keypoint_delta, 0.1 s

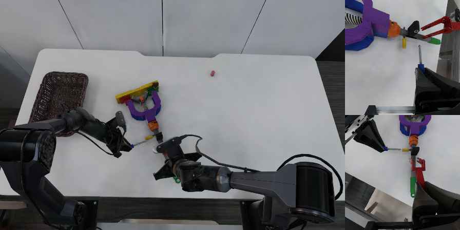R 21 772 173, -19 91 37, 89 0 46, 15. L -149 826 238, 59 79 -16, 36 -43 -83, 13. Camera 903, 2 91 41, 100 -3 0

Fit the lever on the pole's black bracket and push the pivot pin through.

R502508505513499510486499497 L500500500495506510505494489
